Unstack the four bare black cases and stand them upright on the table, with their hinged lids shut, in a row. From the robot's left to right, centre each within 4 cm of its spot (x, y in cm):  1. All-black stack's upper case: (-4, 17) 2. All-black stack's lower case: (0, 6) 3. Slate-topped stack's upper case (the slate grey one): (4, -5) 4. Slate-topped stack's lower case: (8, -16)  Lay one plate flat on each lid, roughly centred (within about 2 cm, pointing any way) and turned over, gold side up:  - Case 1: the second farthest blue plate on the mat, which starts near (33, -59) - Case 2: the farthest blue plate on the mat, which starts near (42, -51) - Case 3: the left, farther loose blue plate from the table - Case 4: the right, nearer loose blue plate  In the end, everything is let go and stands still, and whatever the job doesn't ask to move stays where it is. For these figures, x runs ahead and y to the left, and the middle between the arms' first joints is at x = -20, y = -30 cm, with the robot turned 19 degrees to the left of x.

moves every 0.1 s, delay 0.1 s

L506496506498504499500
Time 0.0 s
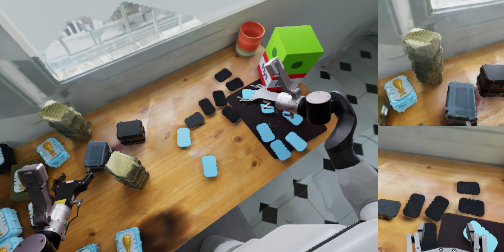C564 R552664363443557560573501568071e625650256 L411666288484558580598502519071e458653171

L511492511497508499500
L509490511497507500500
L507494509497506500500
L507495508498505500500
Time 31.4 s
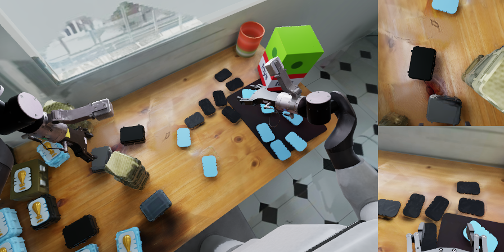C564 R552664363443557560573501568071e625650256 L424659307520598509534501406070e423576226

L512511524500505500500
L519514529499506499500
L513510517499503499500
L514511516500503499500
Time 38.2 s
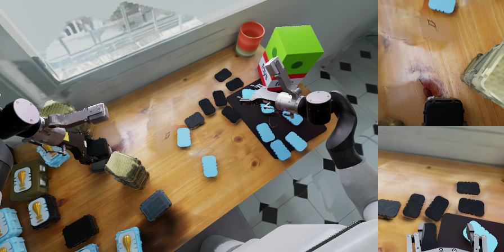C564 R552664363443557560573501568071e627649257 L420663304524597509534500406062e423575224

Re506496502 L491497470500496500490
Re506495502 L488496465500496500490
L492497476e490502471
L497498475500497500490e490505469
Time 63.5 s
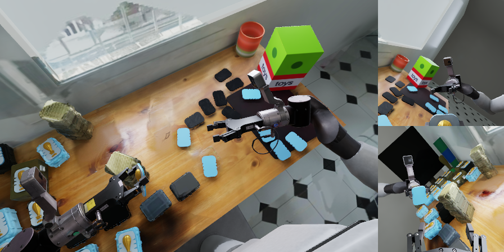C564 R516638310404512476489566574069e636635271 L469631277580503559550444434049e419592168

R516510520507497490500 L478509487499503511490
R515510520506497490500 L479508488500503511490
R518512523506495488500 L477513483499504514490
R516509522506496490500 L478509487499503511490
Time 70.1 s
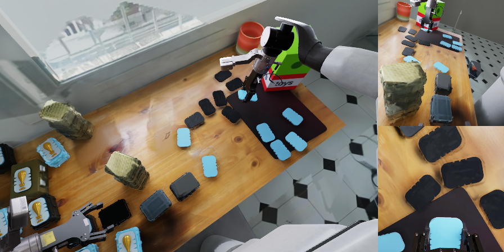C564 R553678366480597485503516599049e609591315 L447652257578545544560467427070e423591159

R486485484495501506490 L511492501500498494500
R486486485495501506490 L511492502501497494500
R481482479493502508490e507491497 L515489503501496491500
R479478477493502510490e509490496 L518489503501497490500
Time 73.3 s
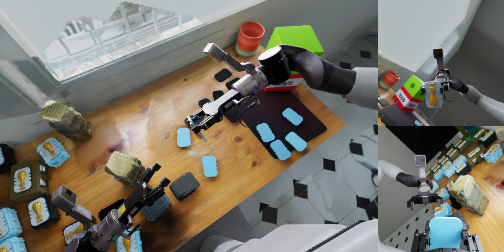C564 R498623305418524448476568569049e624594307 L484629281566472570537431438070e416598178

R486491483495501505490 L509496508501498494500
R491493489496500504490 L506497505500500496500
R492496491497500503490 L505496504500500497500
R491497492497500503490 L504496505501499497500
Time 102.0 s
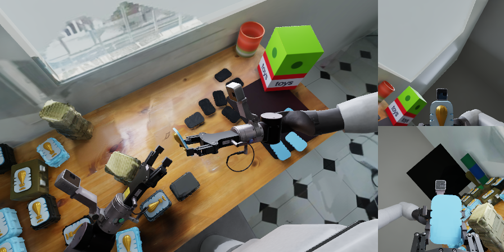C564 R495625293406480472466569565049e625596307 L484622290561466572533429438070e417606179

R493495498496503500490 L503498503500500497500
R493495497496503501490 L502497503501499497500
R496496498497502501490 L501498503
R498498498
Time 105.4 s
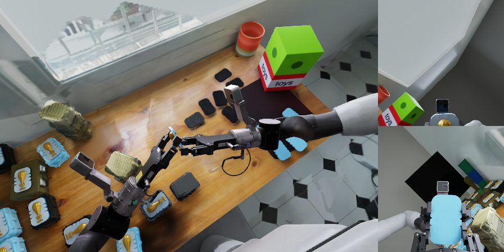C564 R493623293405478478469572562052e624597307 L491618300559463572530427438049e417611188

R500500500500500500517
hold
hold
hold
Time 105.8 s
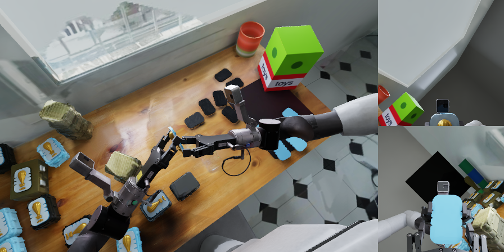C564 R493623292405478477469572562069e625597307 L491618300559463572530427438049e417610187

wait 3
R510503503 L496504493500501503490
R520505505 L491508487499502506490
R528508510 L491512486498502510490
R532508512 L496512487498503512490
R531508513 L499511489497503512490
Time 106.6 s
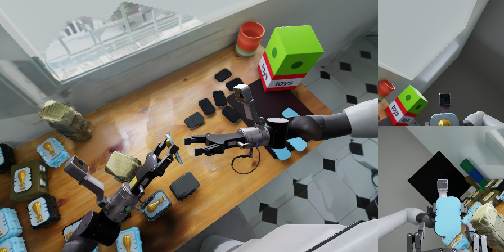C564 R503625295405477477468572562069e631596302 L489622295566472570537430438049e417606182

R530507515 L499512491497503512490
R532507517 L501512491498503512490
R531507517 L501512492498503512490
R531507517 L502512491497504513490
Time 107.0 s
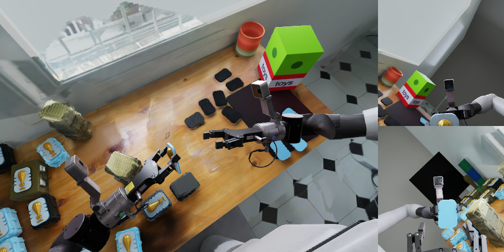C564 R514627299405477477468572561069e638594297 L489627291572485568545435439049e417603179

R532506517 L502513491497504514490
R528506515 L501511493498503511490
R524505513 L502513493498503513490
R523505512 L504518491497505517490
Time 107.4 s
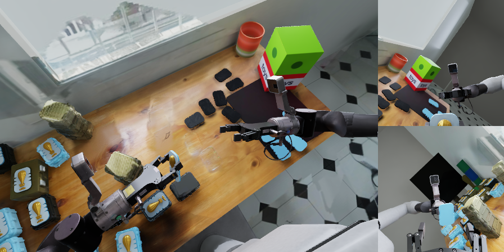C564 R527629305405478477468572562069e643593291 L490634288577505563554442439049e417600176

R514503509 L506518492497506518490
R505502504 L506518494497506518490
L507518495497506518490
L508518497497506517490
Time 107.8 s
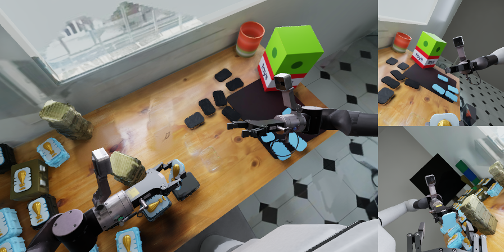C564 R530629308405478477469572562069e644592290 L493643285578529556563455437049e416598177

L509519498497507517490
L509520499497507518490
L509521500497507518490e498510518
L509521500498507517490e499511521
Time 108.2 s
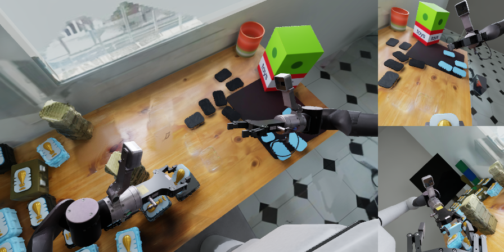C564 R530629308405478477469572562069e644592290 L495653284571553546567469433049e416600184

L509523500497507516490
L508525499497507517490
L507525500497507518490
L507525500496507518490
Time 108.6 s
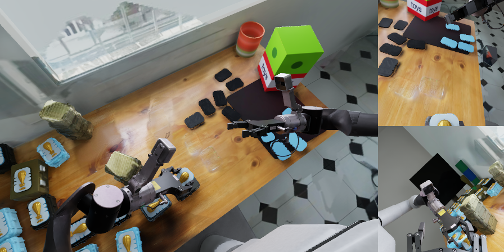C564 R530629308405478477469572562069e644592290 L497662284561569538567480428049e415603193

L507525500497507518490
L505525501497506516490
L504516500498504510490
L502513501499503508490
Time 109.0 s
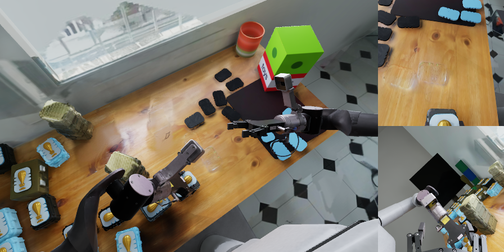C564 R530629308405478477469572562069e644592290 L500673284546584529563493423049e417605207

L500514501499503509490
L502514500498503508490
L501511500499502507490
Re502504497 L500506501500501504490
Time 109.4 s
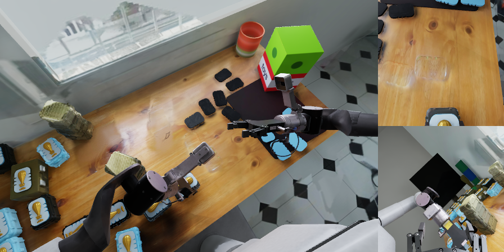C564 R530629308405478477469572562069e644593289 L500678284536589526561499421049e419606213

Re502504497 L500505500e500492507
L499507500499500501490e500490507
L497507501
L499507501500501502490
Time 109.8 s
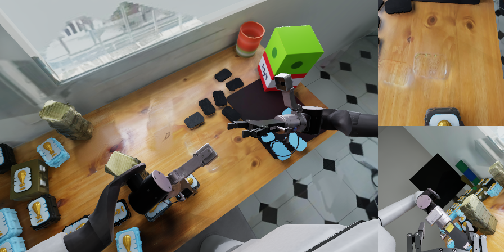C564 R530629308405478477468572562069e645593289 L500681284535590525560499420049e419604216

L499508501
L500505500
L499503500e500494503
Le500493503
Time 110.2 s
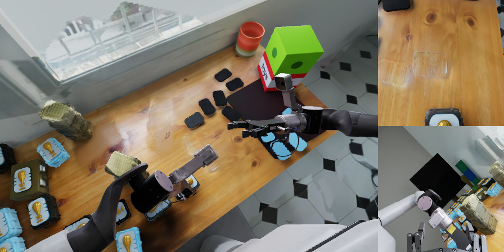C564 R530629308405478477469572562069e645593289 L500683283535590525560499420049e419604217

L498500501
hold
hold
hold
L500500500500500500523
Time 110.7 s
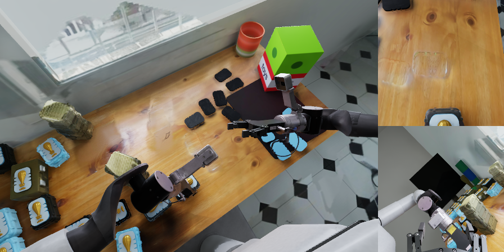C564 R530629308405478477469572562069e645593289 L500683284534590525560500420049e419603217

L500500500500500500523
L500500500500500500518
L500500500500500500505
hold
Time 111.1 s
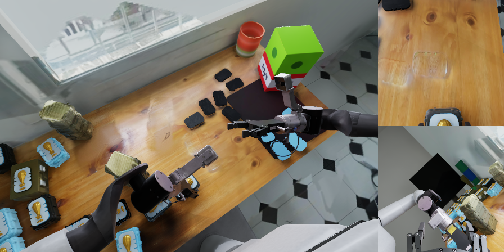C564 R530629308405478477469572562069e645593289 L500683284534590525560500420070e419602217

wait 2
L499490500
L499480499
L497464497
L494455494
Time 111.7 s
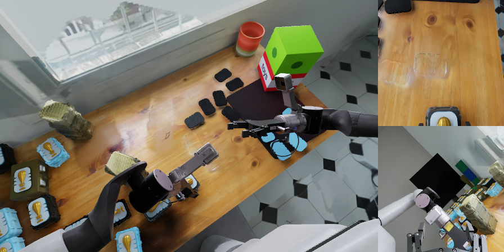C564 R530629308405478477469572562069e645593289 L500677283534591525560499420070e419600216

L492453495
L492455494e495469487
L494466495e497470490
L493476498
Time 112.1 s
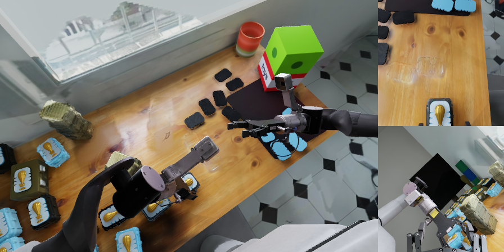C564 R530629308405478477469572562069e645593289 L497660280535590525560499420070e417591212

L497489498
L499496499
hold
hold
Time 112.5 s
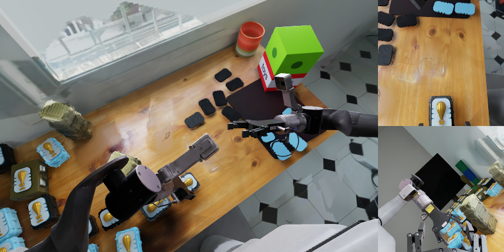C564 R530629308405478477469572562069e645593289 L496656280534590525560500420070e416587210

hold
hold
hold
hold
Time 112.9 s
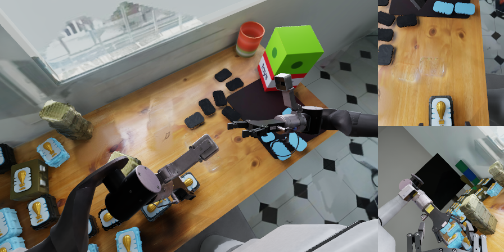C564 R530629308405478477469572562069e645593289 L496656280534590525560500420070e416587210

hold
hold
hold
hold
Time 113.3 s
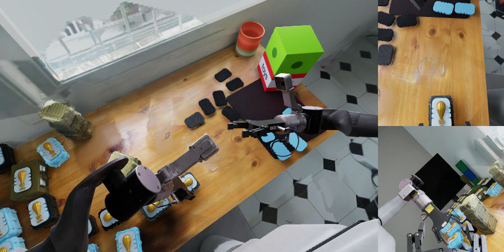C564 R530629308405478477469572562069e645593289 L496656280534590525560500420070e416587210

hold
hold
hold
hold
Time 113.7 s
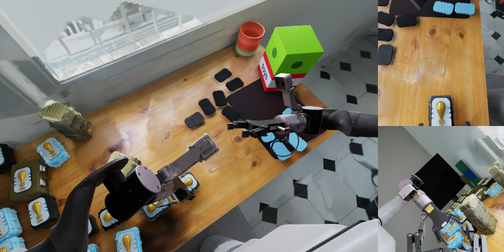C564 R530629308405478477469572562069e645593289 L496656280534590525560500420070e416587210

done
